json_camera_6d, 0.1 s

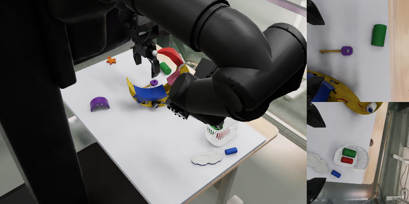R 163 52 1009, 34 29 89, 80 41 -44, 106. L -28 -120 1341, 2 72 69, 59 55 -59, 108. Camera 898, 0 -73 -68
{"right": {"position": [0.163, 0.052, 1.009], "rotation": [0.496, -0.864, 0.088, 0.797, 0.413, -0.441], "gripper": 0.106}, "left": {"position": [-0.028, -0.120, 1.341], "rotation": [0.807, -0.418, 0.417, 0.590, 0.548, -0.593], "gripper": 0.108}}

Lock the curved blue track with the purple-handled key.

{"right": {"position": [0.163, 0.052, 1.009], "rotation": [0.496, -0.864, 0.088, 0.797, 0.413, -0.440], "gripper": 0.106}, "left": {"position": [-0.028, -0.116, 1.338], "rotation": [0.805, -0.418, 0.422, 0.594, 0.547, -0.590], "gripper": 0.108}}
